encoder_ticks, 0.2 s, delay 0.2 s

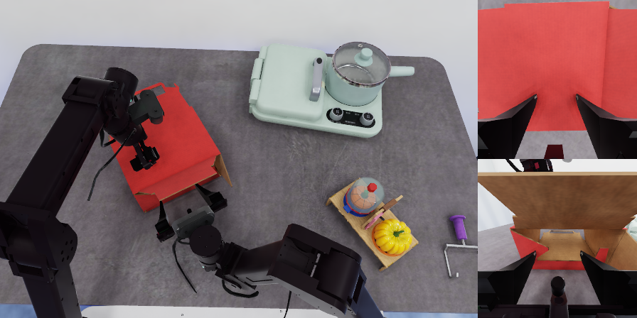R joints 63 124 54 63 34 2, 323 112 79, 87 48 -13, 48 -88 1, 86. L joints -11 117 112 -76 11 50, 412 187 136, 11 -21 -97, -89 -46 0, 70. Camera 0 2 850, 48 -4 -88, -2 -100 3
2765,3463,2662,2762,2432,2076,86,1924,3377,3320,1187,2172,2620,70

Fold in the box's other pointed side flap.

2770,3414,2558,2816,2438,2077,86,1928,3387,3312,1174,2133,2621,70
